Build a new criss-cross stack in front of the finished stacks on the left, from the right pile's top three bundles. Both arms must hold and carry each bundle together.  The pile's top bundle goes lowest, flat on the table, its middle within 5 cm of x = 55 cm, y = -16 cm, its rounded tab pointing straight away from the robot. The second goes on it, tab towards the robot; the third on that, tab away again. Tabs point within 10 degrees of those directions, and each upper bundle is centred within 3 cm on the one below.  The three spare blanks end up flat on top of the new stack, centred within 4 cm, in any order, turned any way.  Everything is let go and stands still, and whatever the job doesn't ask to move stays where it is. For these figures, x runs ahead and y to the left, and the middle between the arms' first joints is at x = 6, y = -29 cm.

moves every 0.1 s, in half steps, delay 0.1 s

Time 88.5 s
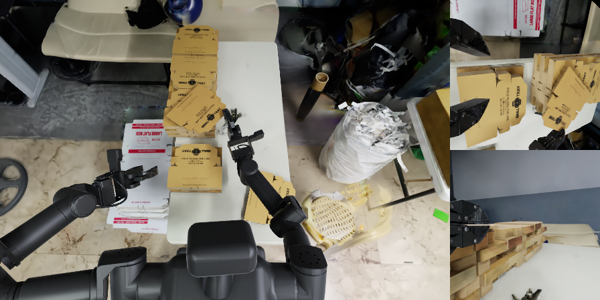C567 R502766417469509595503600492004e557738280 L425751337534575557594468486071e367662236

hold
R500492498
R500482500
R498470500e522490509
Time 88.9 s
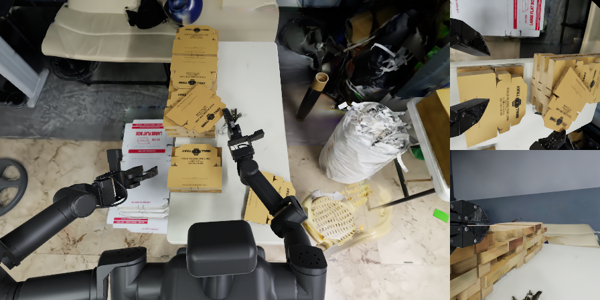C567 R501764417469509595503600492004e558738280 L425751337534575557594468486071e367662236

R500466500e526490510
R496472501
R496488499
R498500498
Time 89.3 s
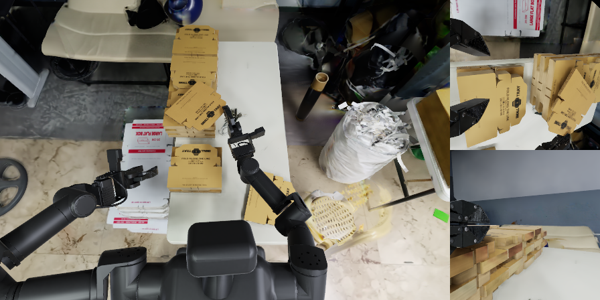C567 R502760417469508595503600492004e562737280 L425751337534575557594468486071e367662236

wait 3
R499500470
R500500439500498500497
R500506451
R502508449500496500497
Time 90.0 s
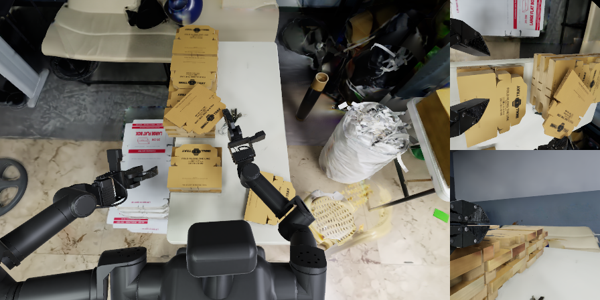C567 R502760409468509594503600492004e566740276 L425751337534575557594468486071e367662236

R502498437
R501504423502496500497
R498506450
R502506451
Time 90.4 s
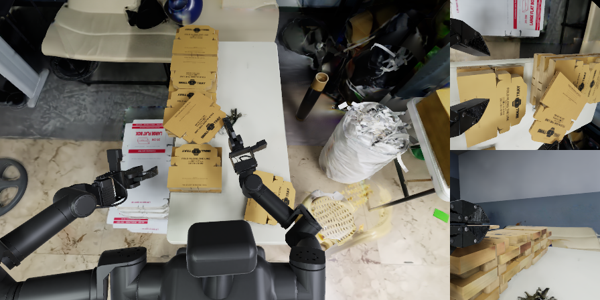C567 R502760398466508594503600493004e572743268 L425751337534575557594468486071e367662236

R504498439502498502497
R499504423
R500506451
R498504452500496500497
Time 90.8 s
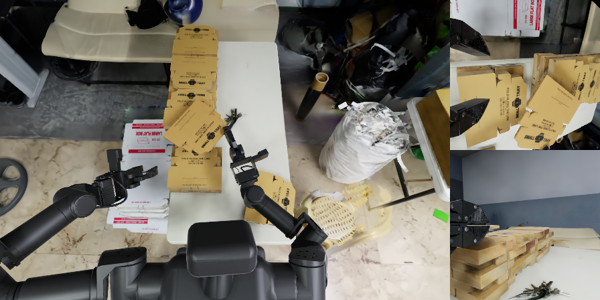C567 R502760386465507593502600494004e577745260 L425751337534575557594468486071e367662236

R504500439
R503506422502496500497
R500506449
R500506451e511508456
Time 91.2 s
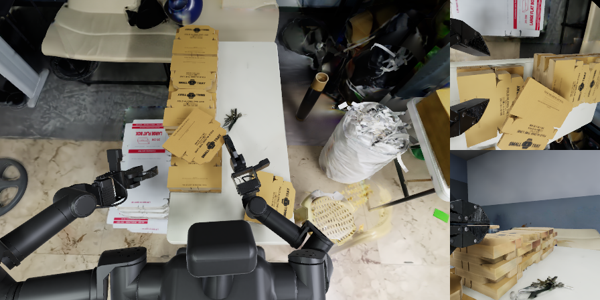C567 R502760375463506593502600495004e581746252 L425751337534575557594468486071e367662236

R502500439502498500497e513508445
R501508423
R504508453
R501522457500496502497
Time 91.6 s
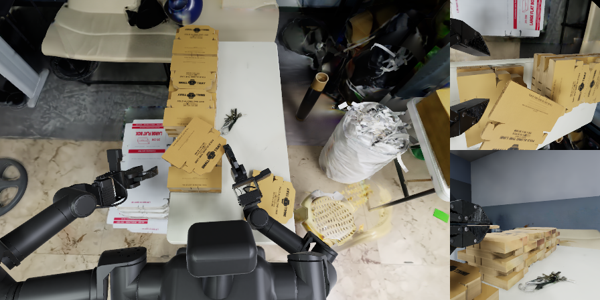C567 R502760364462505592502600495004e584747243 L425751337534575557594468486071e367662236

R502536451
R502552441
R499562460
R501568480
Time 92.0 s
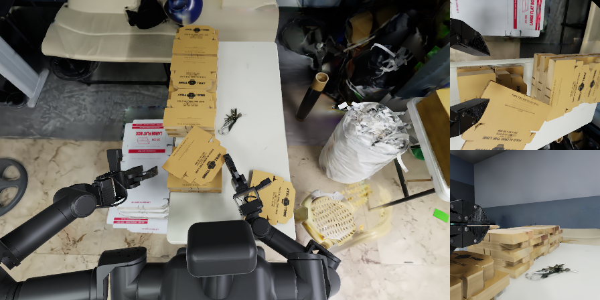C567 R503768355460503592501600497004e585747238 L425751337534575557594468486071e367662236

R501562492e481510481
R499548492e481510483
R502536498
R502530500
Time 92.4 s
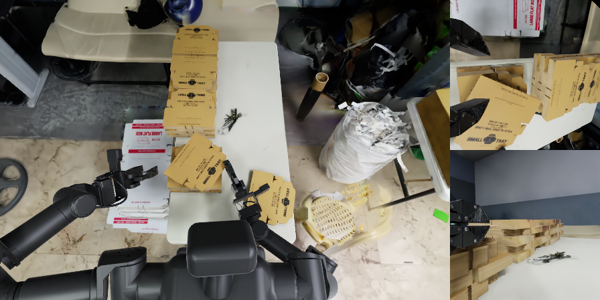C567 R503778353460504592501600496004e583748235 L425751337534575557594468486071e367662236

R500524500
R500520502
R498514502
R498508502
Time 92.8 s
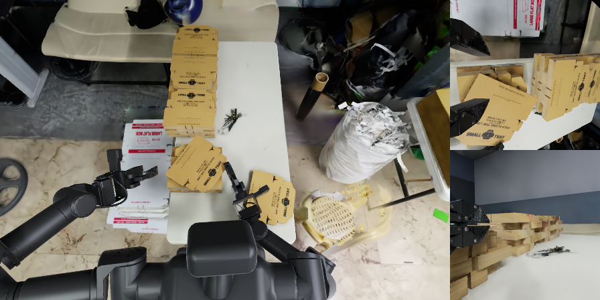C567 R503783353460505592502600496004e581749235 L425751337534575557594468486071e367662236

R498506500502498500517
R498508500502498500517
R498512500500500500534
R498512500500500500525
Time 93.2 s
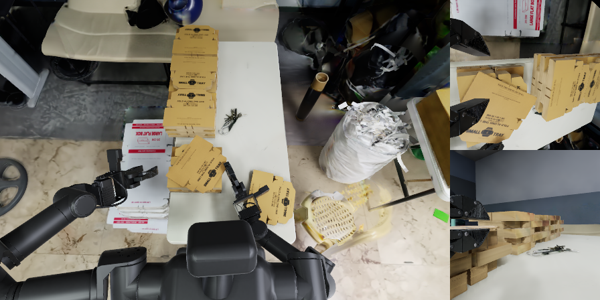C567 R503784353460504592502600496023e581749235 L425751337534575557594468486071e367662236

R498508500500500500517
R500504502500500500506
hold
hold
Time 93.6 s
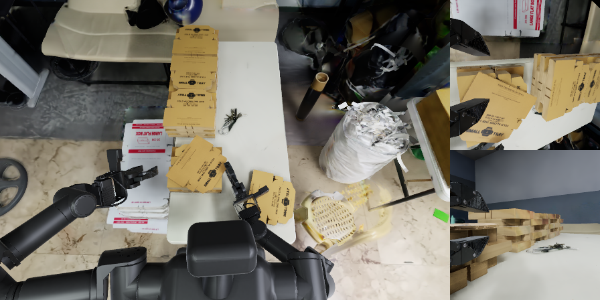C567 R503785353460504592502600496040e581749235 L425751337534575557594468486071e367662236

hold
R508498476
R520498452
R529498434
R531492434
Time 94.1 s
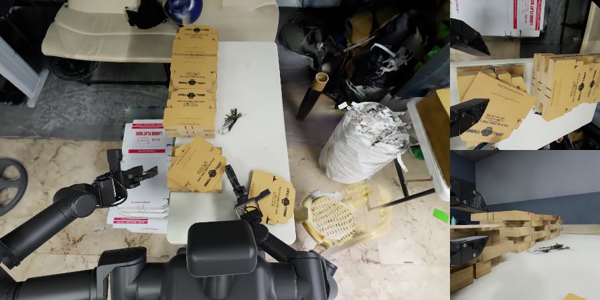C567 R506784346460504592501600496040e584748231 L425751337534575557594468486071e367662236

R521492456
R521470468
R525444469
R526440471e534472462
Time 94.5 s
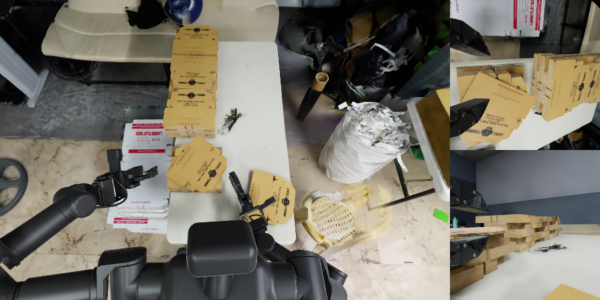C567 R511778338460504592501600496040e590744224 L425751337534575557594468486071e367662236

R520448474e527476465
R514470486
R507490495
hold
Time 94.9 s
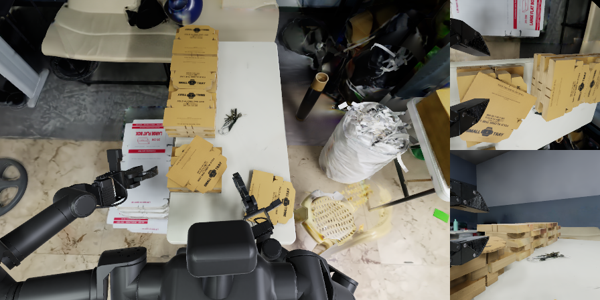C567 R513771335460504591501600496040e595740220 L425751337534575557594468486071e367662236

hold
hold
hold
hold
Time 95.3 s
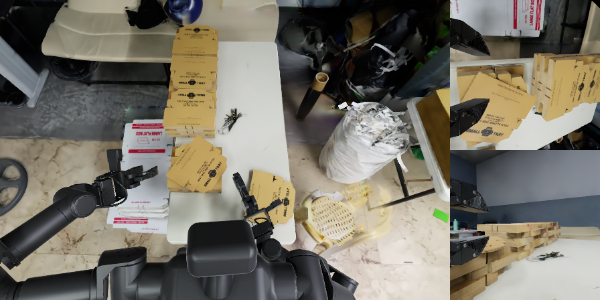C567 R513771335460504591501600496040e595740220 L425751337534575557594468486071e367662236

hold
hold
hold
hold
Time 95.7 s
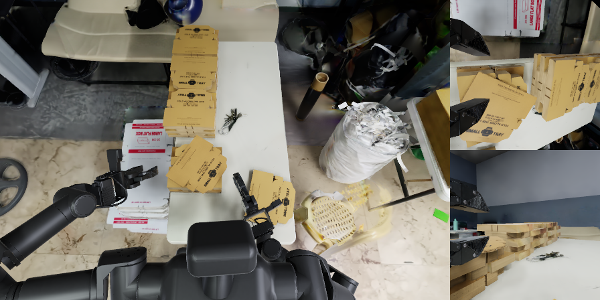C567 R513771335460504592501600496040e595740220 L425751337534575557594468486071e367662236

hold
hold
hold
hold
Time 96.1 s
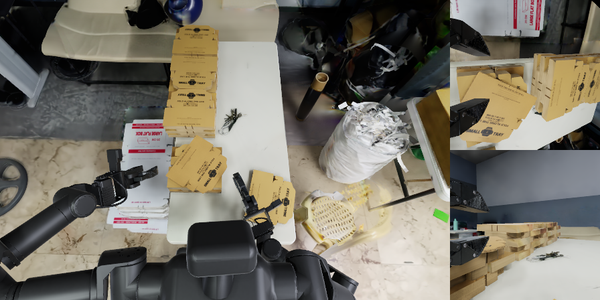C567 R513771335460504592501600496040e595740220 L425751337534575557594468486071e367662236

done
